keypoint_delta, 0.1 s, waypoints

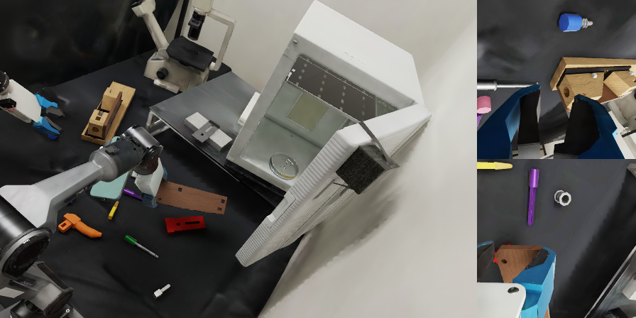R 46 722 569, 16 88 45, 3 -46 89, 61. L -268 749 745, 41 80 43, -30 -33 90, 32. Camera 867, 26 66 71, 93 -37 0

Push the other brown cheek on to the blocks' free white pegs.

R485492525488491528499498497 L505480484517501491522493480
